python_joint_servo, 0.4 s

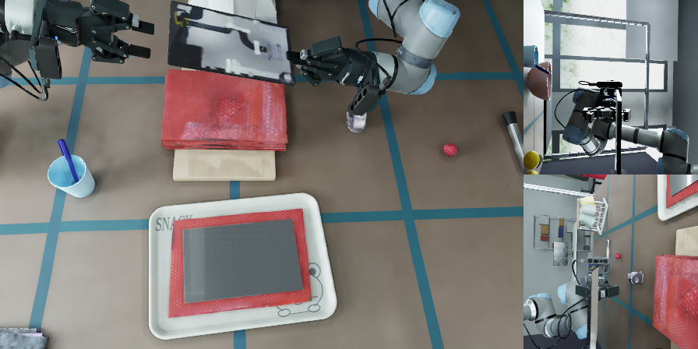R joints 36 -81 101 10 121 105, 333 -155 270, 0 95 -33, 0 -33 -95, 60. L joints -25 -99 -103 -39 -258 68, 333 119 224, 0 -97 24, 0 24 97, 5. Camera 850 2 799, -41 7 -91, 6 100 5
right.servo_j([0.625, -1.415, 1.754, 0.168, 2.114, 1.829])
right.gripper.move(0.060)
left.servo_j([-0.444, -1.736, -1.803, -0.687, -4.498, 1.192])
left.gripper.move(0.005)

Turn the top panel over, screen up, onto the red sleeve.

right.servo_j([0.601, -1.373, 1.709, 0.263, 2.065, 1.862])
left.servo_j([-0.444, -1.736, -1.803, -0.688, -4.500, 1.192])
left.gripper.move(0.000)
